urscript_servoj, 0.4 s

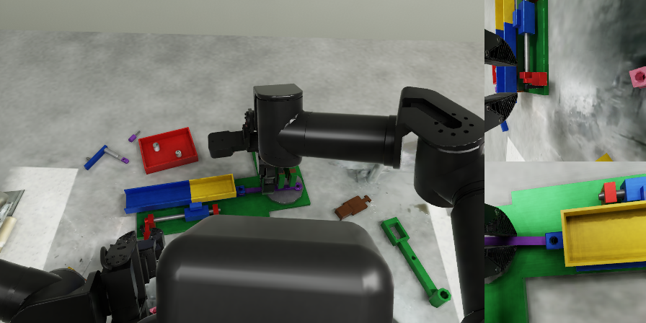R joints -88 -12 103 -83 -24 61 57, 483 -21 34, 0 -1 -100, 99 13 0, 11. L joints -103 68 -159 -153 -95 33 -84, 312 235 98, 68 15 -72, -22 98 0, 34. Camera -20 18 833, 59 2 -81, 4 -100 0
servoj([-1.5354, -0.2093, 1.8011, -1.4553, -0.4269, 1.0708, 0.9934]) # right
rq_move(228) # right
servoj([-1.8012, 1.1815, -2.7755, -2.6750, -1.6667, 0.5678, -1.4658]) # left
rq_move(173) # left

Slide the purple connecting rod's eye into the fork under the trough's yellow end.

servoj([-1.5353, -0.2076, 1.8001, -1.4505, -0.4258, 1.0693, 0.9961]) # right
rq_move(181) # right
rq_move(171) # left
